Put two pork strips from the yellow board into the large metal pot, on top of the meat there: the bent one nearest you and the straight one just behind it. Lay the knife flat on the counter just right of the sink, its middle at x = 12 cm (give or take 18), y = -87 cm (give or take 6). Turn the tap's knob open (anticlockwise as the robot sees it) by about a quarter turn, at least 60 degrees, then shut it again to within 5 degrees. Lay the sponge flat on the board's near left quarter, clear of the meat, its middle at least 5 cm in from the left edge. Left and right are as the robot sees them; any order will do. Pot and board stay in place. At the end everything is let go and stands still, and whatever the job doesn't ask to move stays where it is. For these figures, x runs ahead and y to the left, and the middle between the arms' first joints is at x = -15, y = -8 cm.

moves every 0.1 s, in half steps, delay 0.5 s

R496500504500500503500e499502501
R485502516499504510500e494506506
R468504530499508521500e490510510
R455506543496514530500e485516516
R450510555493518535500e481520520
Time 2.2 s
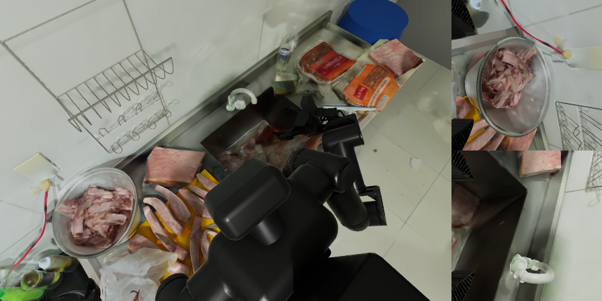C563 R551718399425557533539497592106e608699298 L394687250472558576593499536105e475687176

R444510563491522541500e478522526
R445516572487528545500e474522527
R449524576481530546500e471524530
R456534574474532544500e471522533
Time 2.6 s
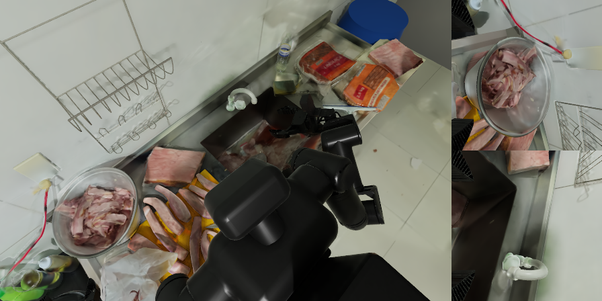C563 R546718405420547538545504589106e607700299 L394687250472558576593499536105e475687176

R463542573470534540500e469520532
R470554566467534534500e471518530
R473560557465532530500e472516529
R478564546466526526500e475514526
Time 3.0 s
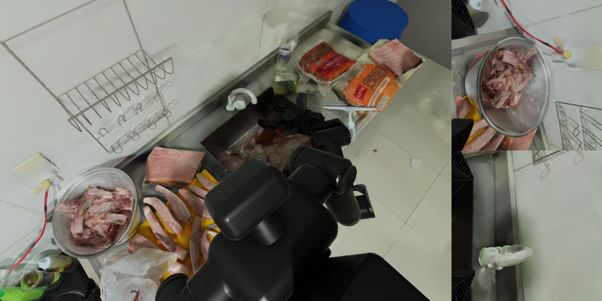C563 R535720419418525551556528578106e602704304 L394687250472558576593499536105e475687176

R482560533471520519500e478510523
R486550523476516513500e483508517
R490530513485510507500e490504510
R496512504494504503500e496502504
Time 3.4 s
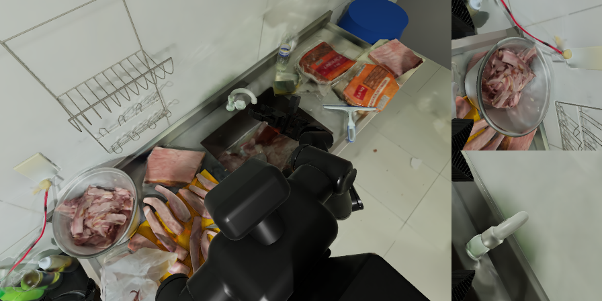C563 R530730433427518566562559552106e596708310 L394687250472558576593499536105e475687176

hold
hold
hold
hold
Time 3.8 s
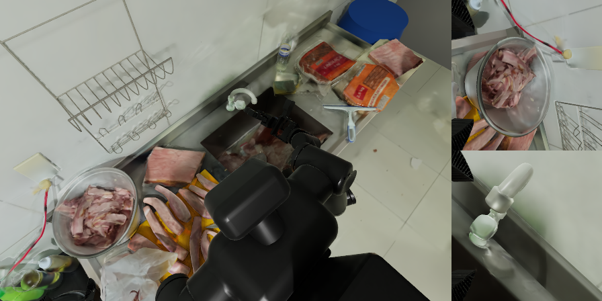C563 R527740438433523571560573533106e593710313 L394687250472558576593499536105e475687176

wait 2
R492502509500500500460
R485504513500500500460
R482504516501500499462
R486504514501500499474e517492525
R488504516500500500491e523488528
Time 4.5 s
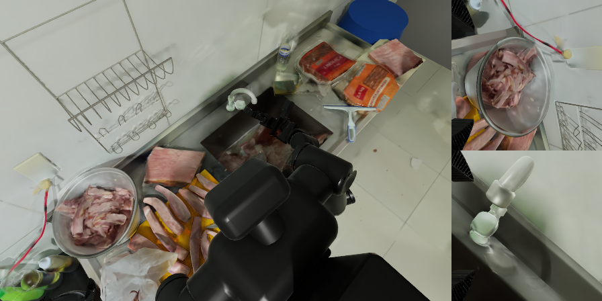C563 R527740438433523571560573533106e592710314 L394687250472558576593499536105e475687176

R489510509
R490510507
R489502511
R492502511
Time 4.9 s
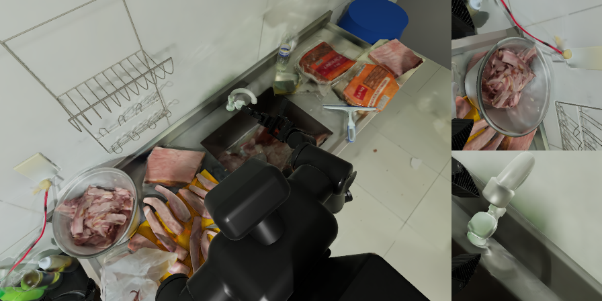C563 R524740441434521572559573533066e592710316 L394687250472558576593499536105e475687176

R492502509e510492518
R494504509e513492518
R493508504
R496508504
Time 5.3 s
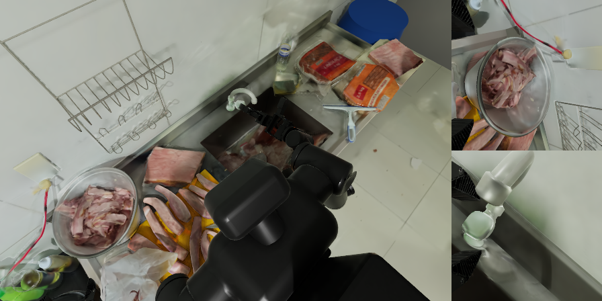C563 R522742443433522571560573533065e594709320 L394687250472558576593499536105e475687176

R494500509
R496500507
R494502506
R496502507e507494513
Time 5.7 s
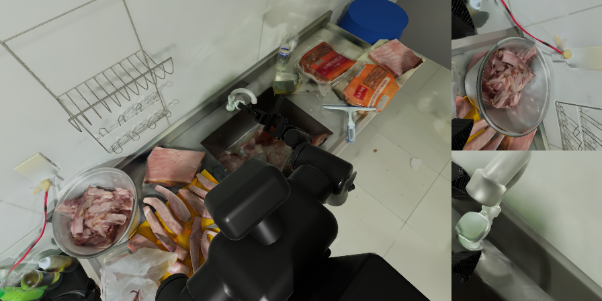C563 R520742445433522571560573533065e594709323 L394687250472558576593499536105e475687176

R494502509e509494514
R494504506
R494506503
R494500506
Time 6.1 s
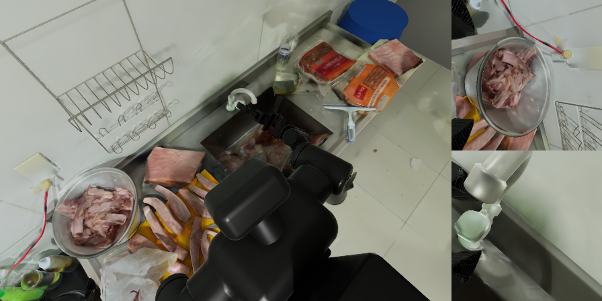C563 R519743446433522571560573533065e594709324 L394687250472558576593499536105e475687176

R496502507
R499500504500500497460
R500500503500500497460
R499498501500498500460
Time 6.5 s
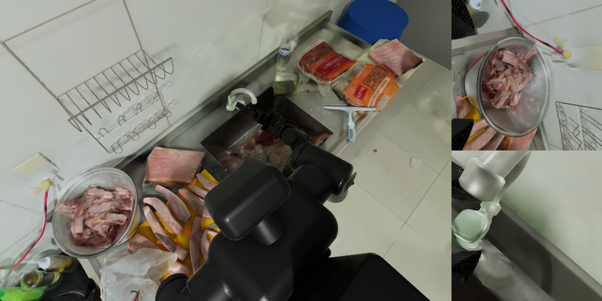C563 R518743447433522571560573533065e594708326 L394687250472558576593499536105e475687176

R500500500500498500460
R500500500500500500460
R500500500500500500460
R500500500507496496490
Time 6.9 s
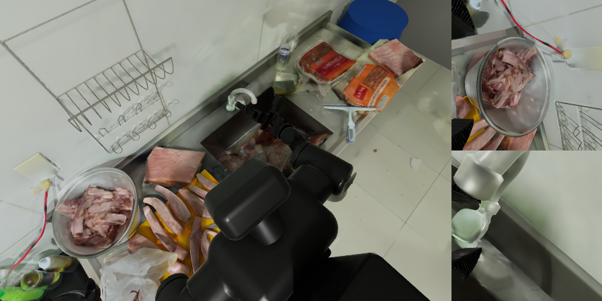C563 R517743448433523571560573533045e594708326 L394687250472558576593499536105e475687176

R500500500517492491490
R500500500524486487490
R500500500528484483490
R500500500531484483490
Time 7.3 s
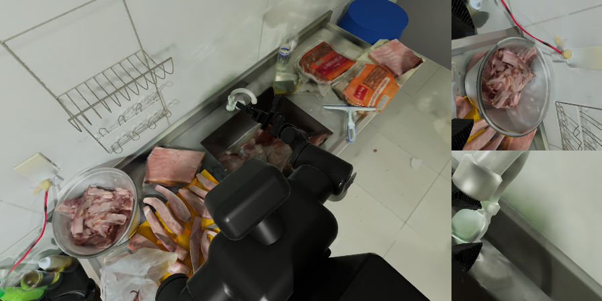C563 R517743448433523571560573533045e594708327 L394687250472558576593499536105e475687176

R500500500531484483490
R500500500529482484490
R500500500531482483490
R500500500531482483490
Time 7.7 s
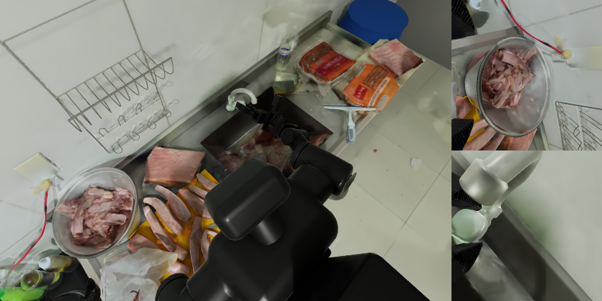C563 R517743447429518568562561549045e595707329 L394687250472558576593499536105e475687176

R500500500531484483490
R500500500531484483490
R500500500531484483490
R499500501529482481490
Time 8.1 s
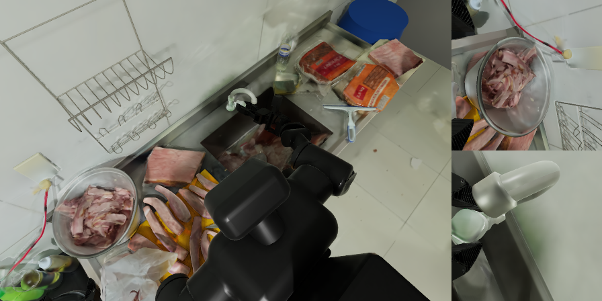C563 R517743447423512562561539569045e596705333 L394687250472558576593499536105e475687176

R499500501529482481490
R500500500529482484490
R500500500529484484490
R499500501531484483490
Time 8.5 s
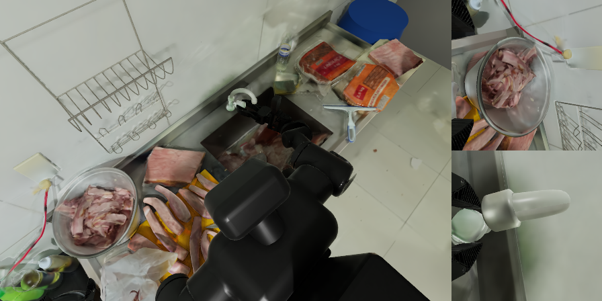C563 R517743447417510555556515582045e595704338 L394687250472558576593499536105e475687176

R499500501531482483490
R499500501529482484490
R499500501528484483490
R499500501521488487490
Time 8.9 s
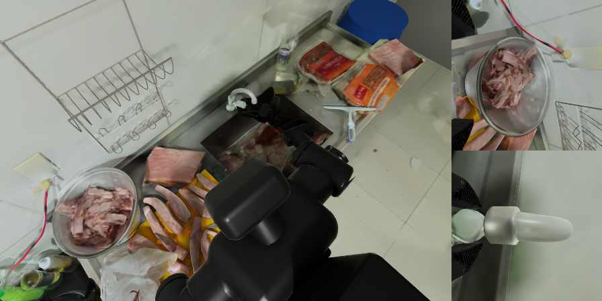C563 R517743446412509547547493588045e592703343 L394687250472558576593499536105e475687176

R499500501517490491490
R500500503510494496490
hold
Re504502496
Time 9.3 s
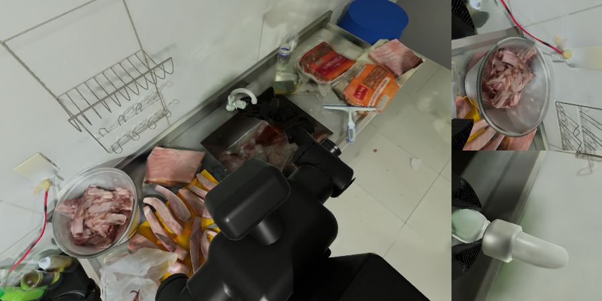C563 R517743446408511538532465588045e586701352 L394687250472558576593499536105e475687176

Re507502493
Re508502494
R500500503490508504490e526510473
R500500506483512509490e540516456
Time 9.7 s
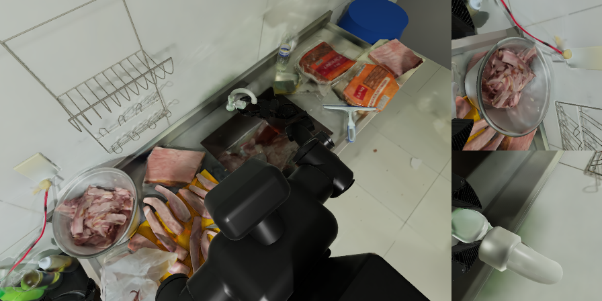C563 R517743446407512534526458587045e582699357 L394687250472558576593499536105e475687176

R501500504476516513490
R501500504471520516490
R501500504468520519490
R501500504468520519490
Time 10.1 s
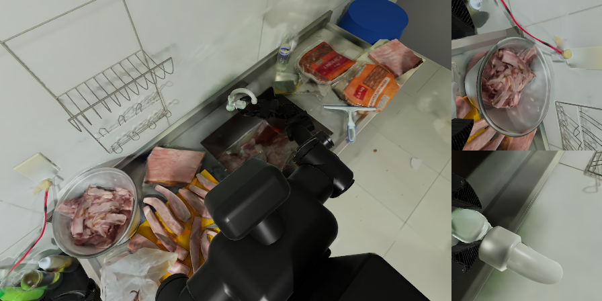C563 R517743446407512535528460587045e583699356 L394687250472558576593499536105e475687176

R501500504469520517490
R501498504469520517490
R501498504469520517490
R501498504469520517490
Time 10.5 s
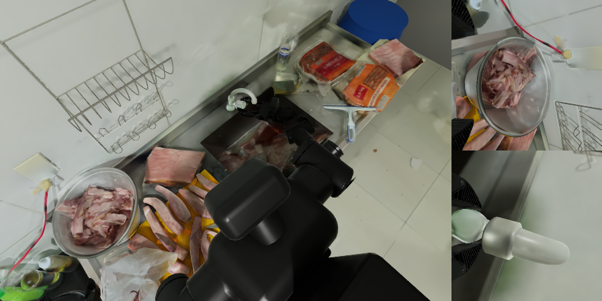C563 R517743446410510543541481589045e590702347 L394687250472558576593499536105e475687176

R501498504469518517490
R501498504469518517490
R501498504469518517490
R501498504469520517490
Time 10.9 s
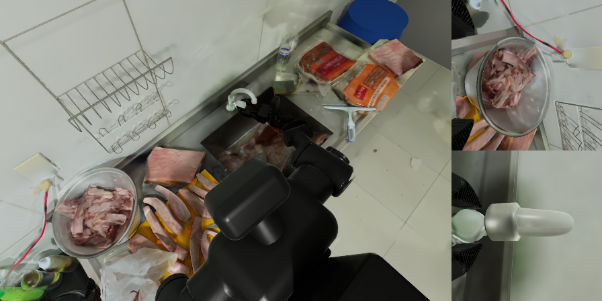C563 R517743447415510553553508584045e594704339 L394687250472558576593499536105e475687176

R501498504469520517490
R501498504471518516490
R501498504471518516490
R501498504469518517490
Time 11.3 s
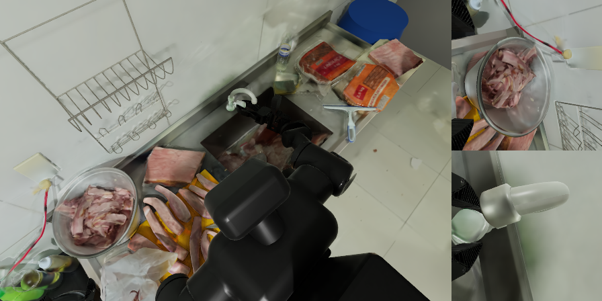C563 R517743447421512560560534572045e596705334 L394687250472558576593499536105e475687176

R501498504471518516490
R501498504472518515490
R503498503478514512490
R503498503485510510490
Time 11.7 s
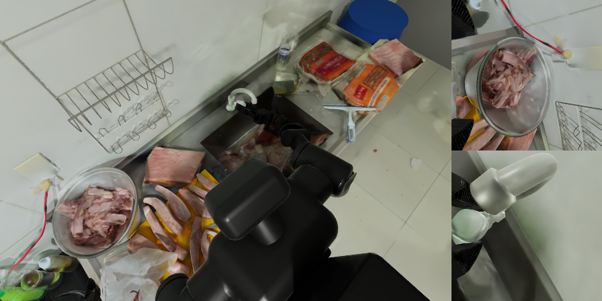C563 R517743447428517567563556554045e596707330 L394687250472558576593499536105e475687176

R503498503492506506520
R503498503497502503520
R503498503500500500519
R500500500500500500510
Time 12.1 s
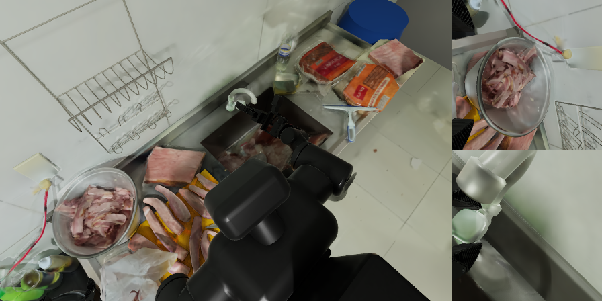C563 R517743447433523571561572533045e594708327 L394687250472558576593499536105e475687176

R501500501
hold
hold
hold
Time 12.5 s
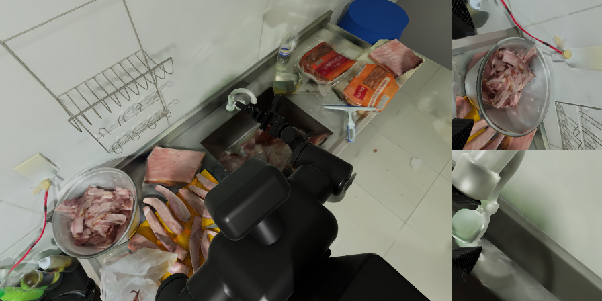C563 R517743448434524571560575530061e593709326 L394687250472558576593499536105e475687176

R507496493
R515494484
R521494476
R522498474
R517498480
R514496480
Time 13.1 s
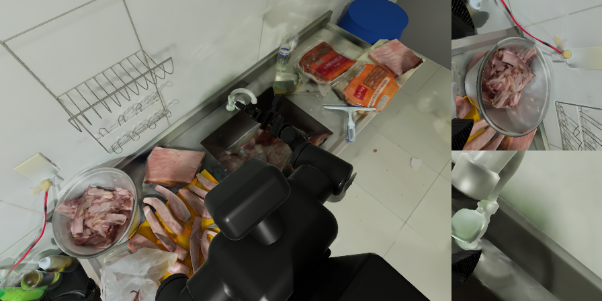C563 R518743448434524572560575530064e594708325 L394687250472558576593499536105e475687176

R514492477
R517492474e529486481
R515492473e534482483
R514494471500498497500
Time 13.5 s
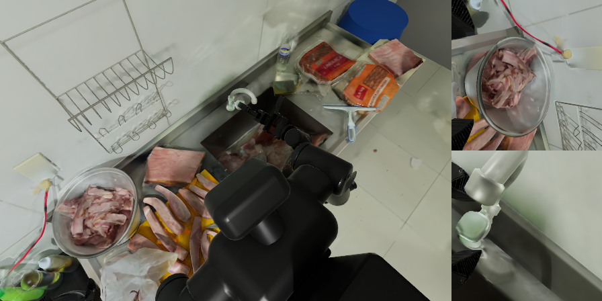C563 R522741444435524572560575529064e597707322 L394687250472558576593499536105e475687176

R512494470
R517492474499498499500
R515494476
R499466449497492494500
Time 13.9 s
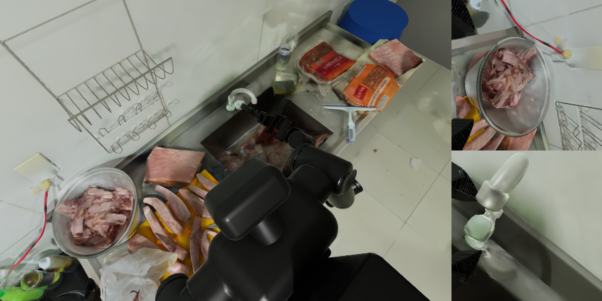C563 R525739440435524572559575529064e601706318 L394687250472558576593499536105e475687176

R483438420493488490500
R473418410494484489500
R470420410496482490500
R469420411496482490500
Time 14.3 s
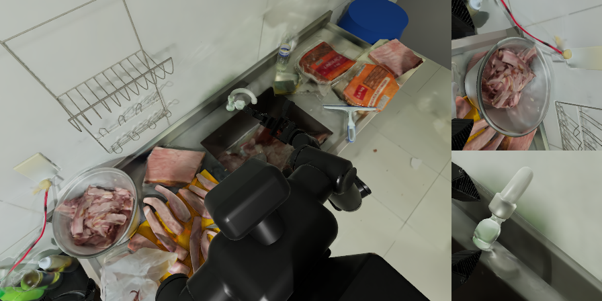C563 R527737435434524571560574530064e606702314 L394687250472558576593499536105e475687176

R469422411494484489500
R481452445498490493500
R494484480
R503502497
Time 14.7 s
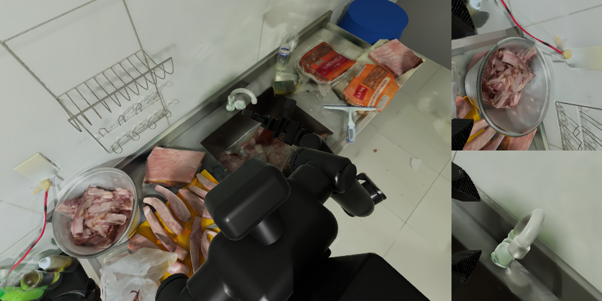C563 R522723419429532563561572532064e613696308 L394687250472558576593499536105e475687176

hold
hold
hold
hold
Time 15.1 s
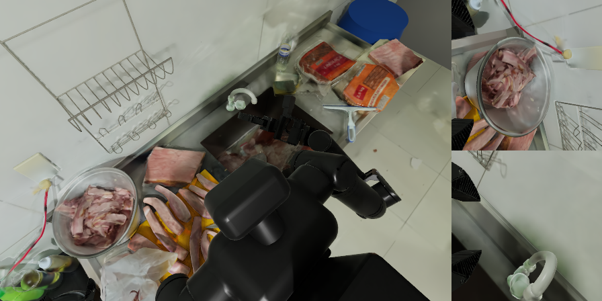C563 R518713408427537557562570534064e618691306 L394687250472558576593499536105e475687176

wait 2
R493502496500498497500e503500506
R477508486504492493500e506496517
R453514471507484487500e512488534
R431520450511474483500e518482551
R420528431515466476500e521474565
R415536407518462473500e521468576
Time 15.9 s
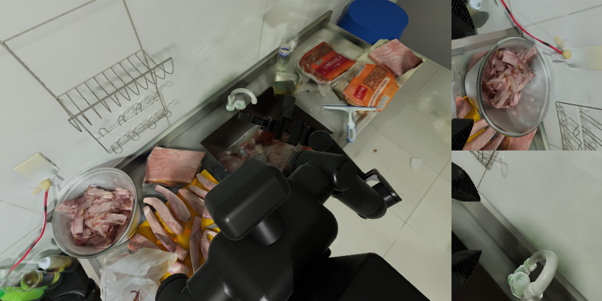C563 R519714407427537557563570534064e618691307 L394687250472558576593499536105e475687176

R416540385521456473500e520458586
R426548364522450471500e516452593
R444552348524446473500e509444597
R465552335524444476500e503438598
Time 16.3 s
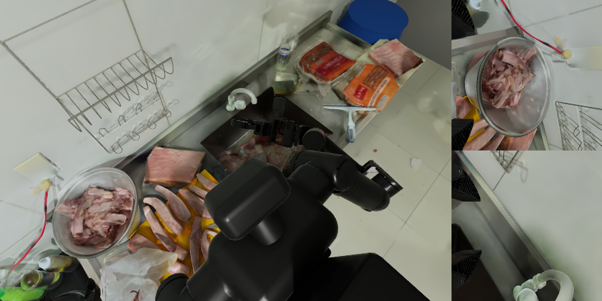C563 R507718399424543548564558550064e621687316 L394687250472558576593499536105e475687176

R492552328522444477500e496432596
R517548324519444477500e486428595
R541542331517446480500e479426591
R561534342514450483500e472426584
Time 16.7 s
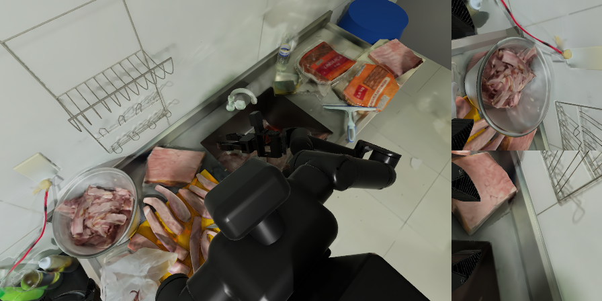C563 R492726374420551531552534578064e624678334 L394687250472558576593499536105e475687176

R577526355510454484500e467428574
R583516371507456487500e464430566
R583508394504462487500e463436556
R578502420503470489500e465444544
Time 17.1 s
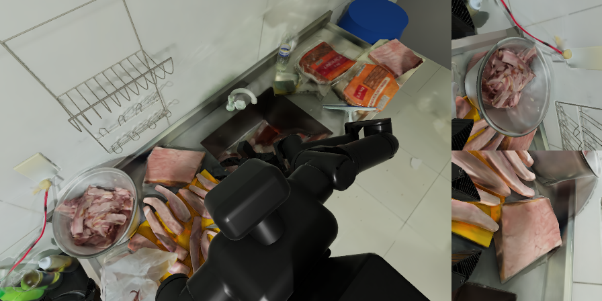C563 R493735341420560509521514597064e622664352 L394687250472558576593499536105e475687176

R564494440501478493500e468452536
R552496455500484494500e475466526
R532498473500490494500e486480514
R514500491e494492506
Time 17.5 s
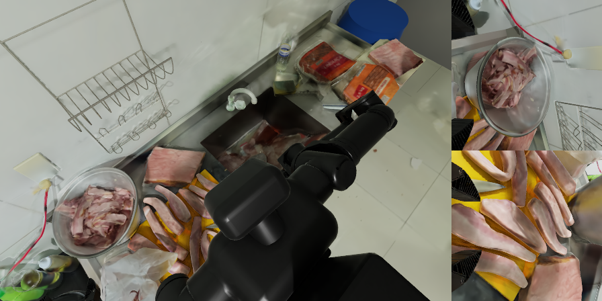C563 R509738316427567489491507599064e616651365 L394687250472558576593499536105e475687176

hold
hold
hold
hold
